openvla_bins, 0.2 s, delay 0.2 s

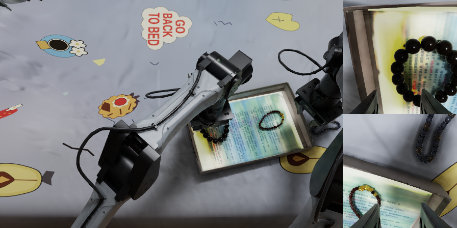R 343 6 845, -1 44 90, 56 75 -36, 39. L 85 29 865, -4 45 89, 98 -17 13, 42. Camera 873, 0 -43 -91

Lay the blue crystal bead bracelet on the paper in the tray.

143 131 131 128 135 144 102 120 127 112 132 128 130 156
